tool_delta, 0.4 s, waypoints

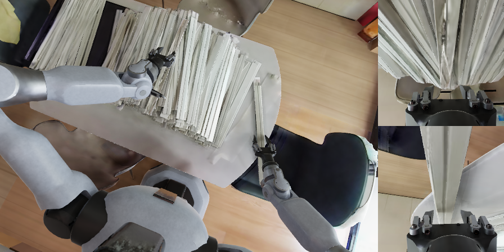R 352 983 142, 2 58 82, -100 0 2, 55. L -88 778 486, 27 58 77, -94 0 33, 53. Camera 1001, 0 98 20, 100 0 0

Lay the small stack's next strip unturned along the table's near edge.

R498500501500499500499 L485498488501500500501
